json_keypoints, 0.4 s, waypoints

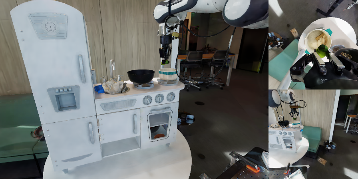R 698 -77 403, -1 0 -100, -42 91 0, 39. Camera -4 536 518, 84 -45 -31, -48 -88 -3
{"arm": {"points": [698.2, -76.1, 522.9, 709.9, -103.2, 402.9, 685.1, -50.1, 402.9]}}

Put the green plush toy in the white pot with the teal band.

{"arm": {"points": [695.4, -81.0, 498.6, 699.7, -90.5, 378.7, 691.0, -72.0, 378.6]}}
